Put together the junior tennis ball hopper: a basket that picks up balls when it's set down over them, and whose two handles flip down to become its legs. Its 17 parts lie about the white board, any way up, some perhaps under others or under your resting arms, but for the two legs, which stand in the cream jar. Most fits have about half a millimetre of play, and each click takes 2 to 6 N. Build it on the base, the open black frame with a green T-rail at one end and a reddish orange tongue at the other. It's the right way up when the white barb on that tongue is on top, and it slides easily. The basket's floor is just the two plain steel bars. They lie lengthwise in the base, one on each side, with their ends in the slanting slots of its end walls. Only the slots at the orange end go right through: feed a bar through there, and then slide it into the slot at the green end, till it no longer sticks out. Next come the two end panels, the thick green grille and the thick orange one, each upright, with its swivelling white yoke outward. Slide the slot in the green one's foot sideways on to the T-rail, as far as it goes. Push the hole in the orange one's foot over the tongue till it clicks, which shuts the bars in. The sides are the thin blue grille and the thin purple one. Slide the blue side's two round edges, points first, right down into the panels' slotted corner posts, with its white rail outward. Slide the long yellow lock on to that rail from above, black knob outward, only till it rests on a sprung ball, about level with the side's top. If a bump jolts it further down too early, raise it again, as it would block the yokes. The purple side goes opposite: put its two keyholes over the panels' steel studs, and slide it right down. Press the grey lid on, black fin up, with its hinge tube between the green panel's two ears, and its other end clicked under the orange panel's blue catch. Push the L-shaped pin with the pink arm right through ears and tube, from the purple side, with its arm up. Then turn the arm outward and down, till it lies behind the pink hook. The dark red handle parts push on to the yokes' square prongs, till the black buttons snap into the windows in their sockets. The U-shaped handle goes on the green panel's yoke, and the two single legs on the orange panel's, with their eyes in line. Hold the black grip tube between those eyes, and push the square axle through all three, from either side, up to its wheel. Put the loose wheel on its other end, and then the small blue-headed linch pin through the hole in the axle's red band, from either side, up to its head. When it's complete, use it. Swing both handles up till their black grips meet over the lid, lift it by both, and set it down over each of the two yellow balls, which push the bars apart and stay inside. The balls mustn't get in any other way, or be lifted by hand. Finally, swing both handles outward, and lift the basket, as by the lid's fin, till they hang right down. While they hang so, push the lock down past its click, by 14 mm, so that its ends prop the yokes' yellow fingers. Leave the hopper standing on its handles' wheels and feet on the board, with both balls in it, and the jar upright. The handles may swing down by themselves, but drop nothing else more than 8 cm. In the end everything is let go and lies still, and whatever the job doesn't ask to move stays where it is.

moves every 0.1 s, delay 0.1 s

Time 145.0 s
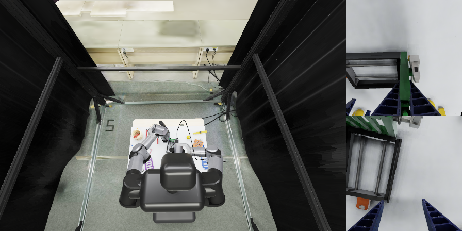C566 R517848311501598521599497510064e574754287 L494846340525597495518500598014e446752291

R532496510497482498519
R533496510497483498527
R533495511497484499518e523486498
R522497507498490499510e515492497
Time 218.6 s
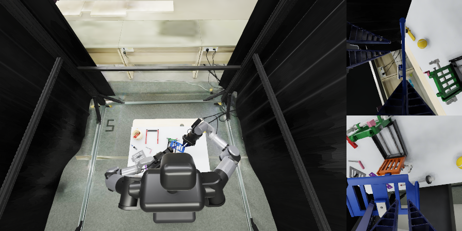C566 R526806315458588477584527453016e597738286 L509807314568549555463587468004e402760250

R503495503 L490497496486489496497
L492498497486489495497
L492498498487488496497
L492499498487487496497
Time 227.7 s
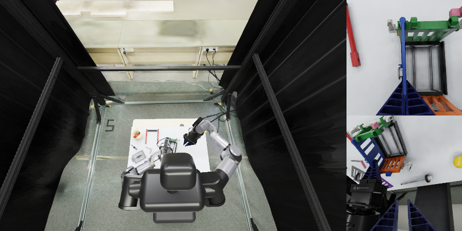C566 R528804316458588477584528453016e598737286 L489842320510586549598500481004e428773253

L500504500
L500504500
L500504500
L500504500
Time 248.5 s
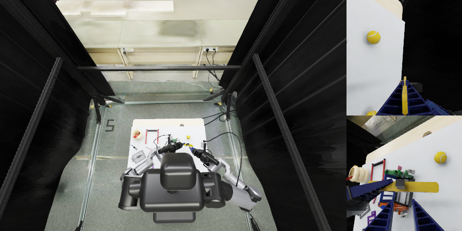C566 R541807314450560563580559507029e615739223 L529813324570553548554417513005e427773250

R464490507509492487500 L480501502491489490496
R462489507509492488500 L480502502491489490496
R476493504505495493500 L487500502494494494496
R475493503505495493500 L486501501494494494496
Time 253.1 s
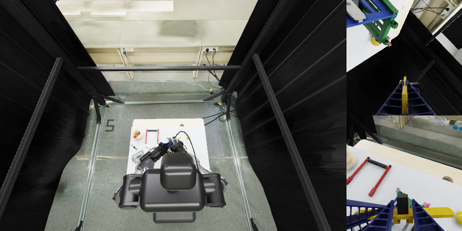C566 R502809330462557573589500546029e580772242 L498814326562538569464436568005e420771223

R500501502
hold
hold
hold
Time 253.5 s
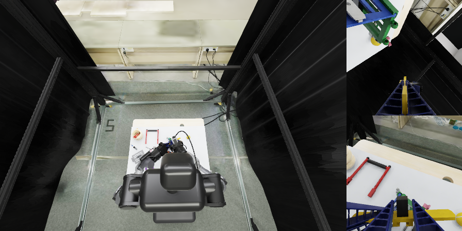C566 R502809331462557573589500546029e579772243 L498814326562538569464436568005e420771223

R500500500500500500471
R500500500500500500471
R500501500500500500484
R501501500500500500485
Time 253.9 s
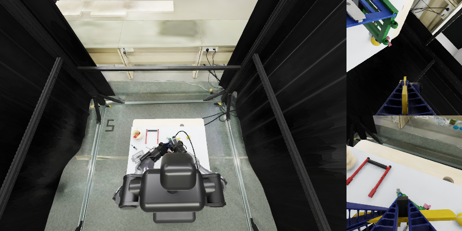C566 R501809331462557573589500546016e579772243 L498814326562538569464436568005e420771223

R501500500500500500485
R501500500500500500485
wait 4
L501500500500500500515
L500500500500500500515
L500500500500500500512
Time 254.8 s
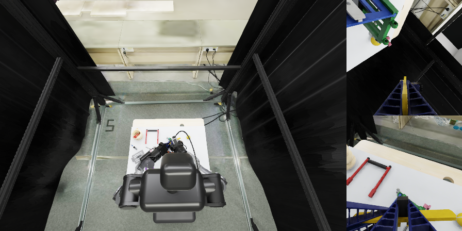C566 R501809331462557573588500547016e579772243 L498814326562538569464436568013e420771223

hold
hold
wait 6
L492495492
L484491485
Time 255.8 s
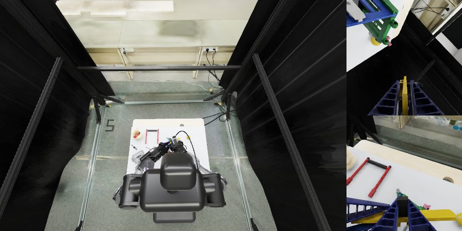C566 R501809331462557573589500547016e579772243 L498813326562538569464436568020e419770222

L480489482
L481488482
L478488489
L475488497
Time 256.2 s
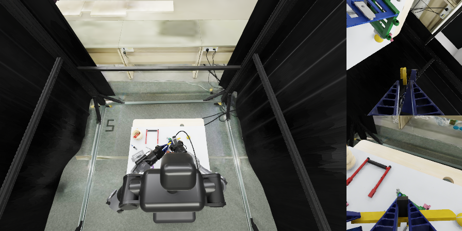C566 R501809331462557573589500547016e579772243 L490809318562538568464436568020e410764218

L470491502
L466494501
L465495501
L478498500e472470524
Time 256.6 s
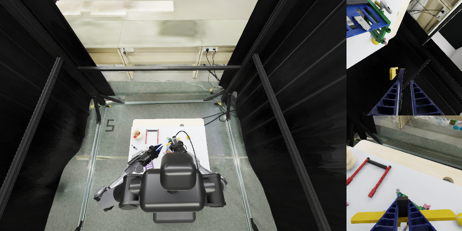C566 R502809331462557573589500547016e579772243 L477805318562538569463437568020e395752224

R499501499499499498490 L484502500501501503500e486479519
L482503501500499501500e486477524
R496500500499497499490 L474502501
R496501500498495498490 L469501500
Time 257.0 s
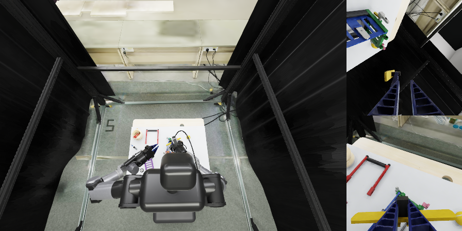C566 R502809331462559572588499547016e580772244 L469805318562538569463436568020e384738236

R499500501498497498490 L476502501
R497502501498495497490 L476504501
R495504500496492495490 L469505501
R495505501496491494490 L462507502
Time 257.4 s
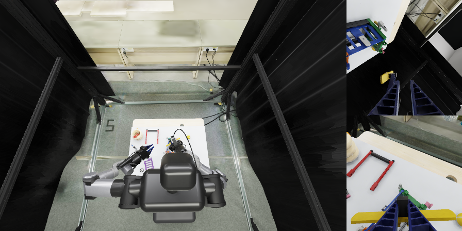C566 R500811330460563566584498554016e581771249 L458805317562538569463436568020e381730241

R496502502498494496490 L475504502
R495504501497494496490 L476507502
R493507499496492495490 L471509501
R493506501496491494490 L463513502
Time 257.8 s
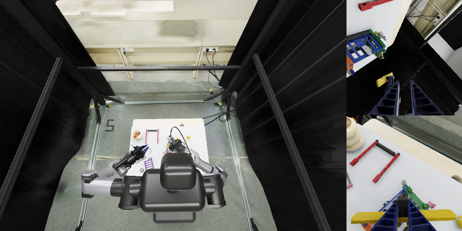C566 R498813330458569558578495562016e581769256 L446808317562538569463436568020e380726243

R495505500497494496490 L475509502
R492507501496491494490 L480510502
R487513497493487491490 L480512501
R484512500493486491490 L486510501
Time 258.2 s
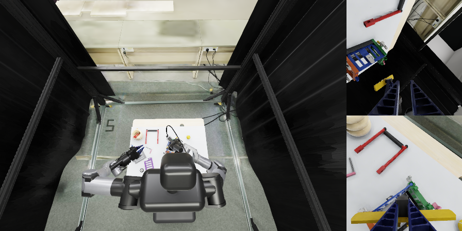C566 R495816329457577548568493573016e579767265 L436812317562538569464436568020e380727244

R483514499493486491490 L495504502
R485514500493486491490 L501499502
R485514499493485491490
R486513500493486490490
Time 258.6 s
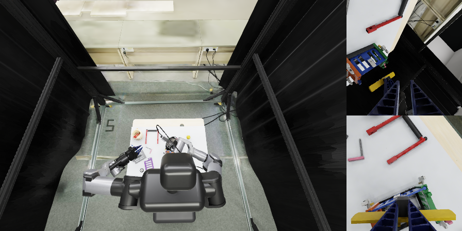C566 R489822327460587530550493586016e571763277 L433814317562538569464436568020e380728245

R487513499493486490490
R489510499493486491490
R491509500492486491490
R493509501493489492490
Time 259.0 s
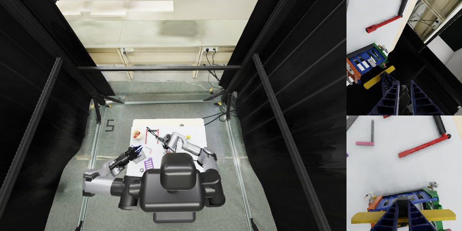C566 R484828326469594513530497595016e560758286 L433814317562538569464436568020e380728245

R496509501495491493490
R498510500497495496490e490488511
R498508500e498492508
R502507502
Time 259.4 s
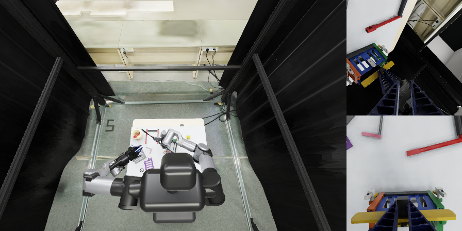C566 R482831326475597504520501598016e552753291 L433814317562538569464436568020e380728245

R500506500
R499505500
R498505499
R499505499e501495504
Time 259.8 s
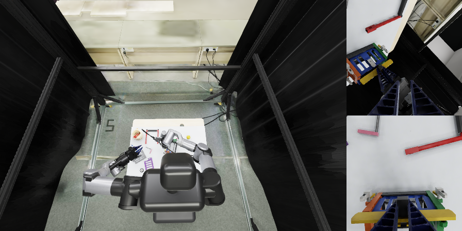C566 R483834326475597504520501598016e552753292 L433814317562538569464436568020e380728245

R499505499e502494505
R501502502
hold
hold
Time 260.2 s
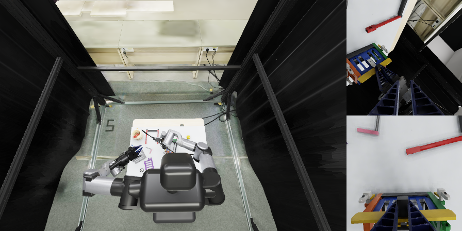C566 R482835326476597504520501598016e552752292 L433814317562538569464436568020e380728245

hold
R500501501501500501490
R499502501
R500502500
R500501499
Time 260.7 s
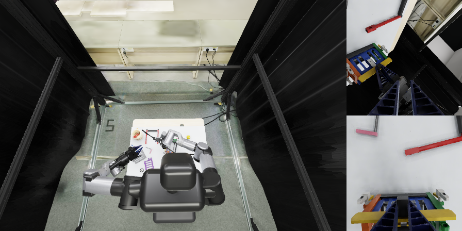C566 R482836326475597505520500598016e552752292 L433814317562538569464436568020e380728245

hold
hold
hold
hold
R499501500
R499501500
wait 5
R500501500
R500502500
R500503499
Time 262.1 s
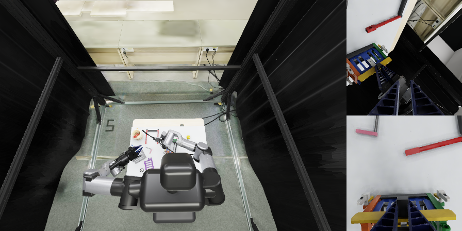C566 R482836326475597505520500598016e552752292 L433814317562538569464436568020e380728245

R500503499
R500504499
R500504500e503496504
R501505500e503495504
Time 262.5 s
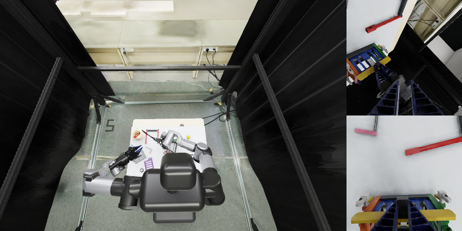C566 R482838326474597505519500598016e551752292 L433814317562538569464436568020e380728245

R502505502
R502506500
R500506500
R500506500
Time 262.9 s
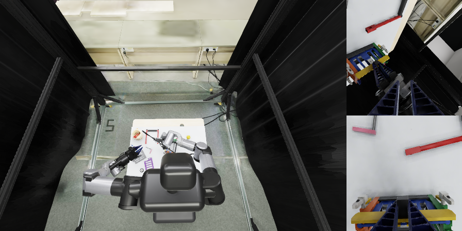C566 R482840326474597505519500598016e551751293 L433814317562538569464436568020e380728245

R501505500
R501503499e503497503
R500502499e503495504
hold
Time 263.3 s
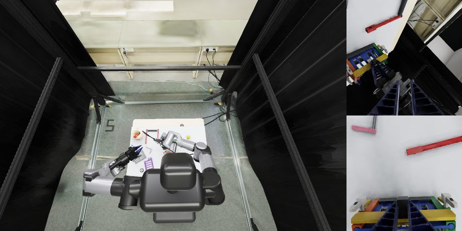C566 R482842326474597505519500598016e551751293 L433814317562538569464436568020e380728245

R502500501
R501500501
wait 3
R501499501500500501517
R501499501500500501517
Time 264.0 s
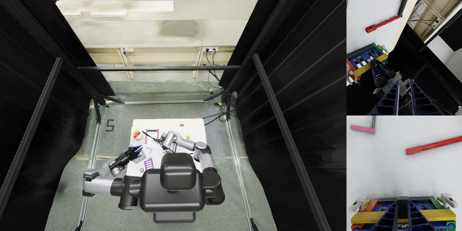C566 R482842326474596505519500598017e551750293 L433814317562538569464436568020e380728245

R501500500500500500514
hold
hold
hold
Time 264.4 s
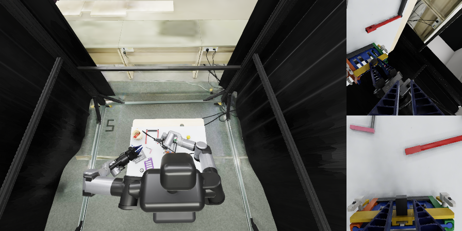C566 R482842326474596505519500598032e551750293 L433814317562538569464436568020e380727245

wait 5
L500502498497500503500
L501505496494499505500
L501507492489498508500
L503511487486497510500
L505514483485497511500
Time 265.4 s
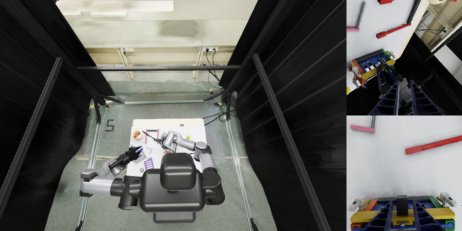C566 R482842326474596505519500598032e551750293 L433817315556552565469441575020e379723244

L507517480485497511500
L508518478485497510500
L518516480487499506500
L506510486491497505500
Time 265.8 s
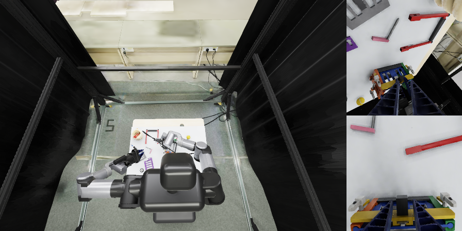C566 R482842326474596505519500598032e551750293 L437825307545573552475454585020e379723237

L493514486490495510500
L497521479487495512500e517532472
L507521478486496510500
L508521477486497510500
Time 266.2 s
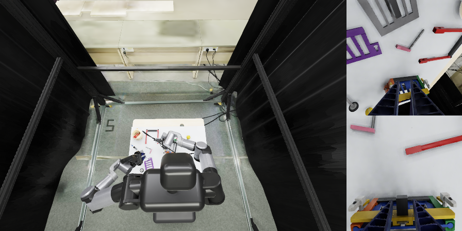C566 R482842326474596505519500598032e551750293 L438833299531587539475467591020e385738222

L508519480486498511500
L509518480486498511500
L507510490493499506500e512519505
L506508491492499506500
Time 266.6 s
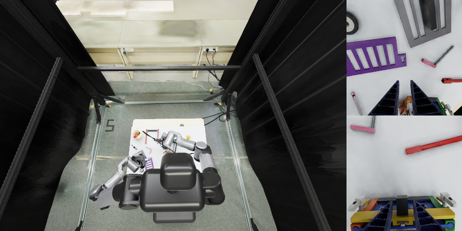C566 R482842326474596505519500598032e551750293 L440840291517596523476482595020e391748224

L502511488489497509500
L504508492492498506500
L502509493493499505500
L500510495493499506500
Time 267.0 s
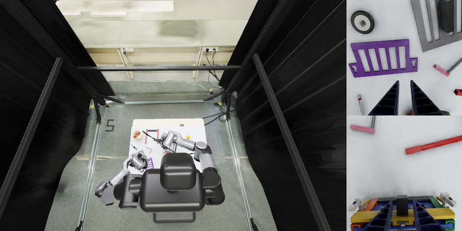C566 R482842326474596505519500598032e551750293 L442844287507599510474492596020e396755230

L501508496494499505500
L500506497495499503500
L500506498497499502500
L500506499
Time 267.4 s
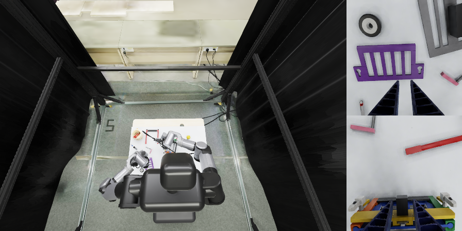C566 R482842326474596505519500598032e551750293 L443847285501600502473498596020e399759234

L500506498
L499506499
L500506499
L500504499
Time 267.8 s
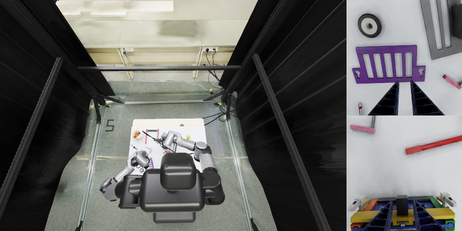C566 R482842326474596505519500598032e551750293 L443849285501600501473499596020e400760235

hold
hold
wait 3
L500502500
L500504500
